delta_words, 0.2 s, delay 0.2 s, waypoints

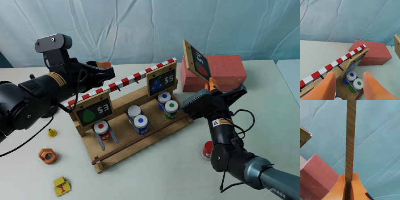R 170 475 410, -1 3 100, 68 -73 3, 7. L -116 377 373, 42 44 79, 88 -40 -25, 35. Camera 746, 0 80 60, 100 0 0

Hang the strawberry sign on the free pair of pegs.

R left 10 up 2 near 12 tipnear 1 tipleft 2 close 7 L right 60 away 20 tipnear 5 ccw 1 tipright 5 close 1
